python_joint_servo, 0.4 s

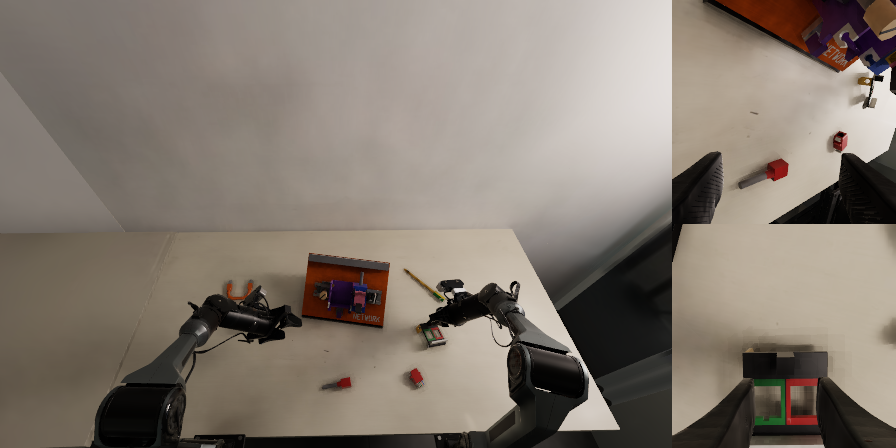R joints -12 102 -57 30 50 -47, 330 -303 72, 17 34 -93, 25 -92 -29, 36. L joints -1 90 -47 -57 58 21, 275 141 142, 12 -71 -70, 17 -68 71, 67. Camera -52 34 926, 67 -2 -74, -1 -100 2
right.servo_j([-0.210, 1.777, -1.001, 0.518, 0.871, -0.815])
right.gripper.move(0.036)
left.servo_j([-0.015, 1.578, -0.819, -0.998, 1.018, 0.362])
left.gripper.move(0.067)

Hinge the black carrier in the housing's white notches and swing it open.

left.servo_j([0.152, 1.574, -0.758, -1.345, 1.108, 0.044])
left.gripper.move(0.068)
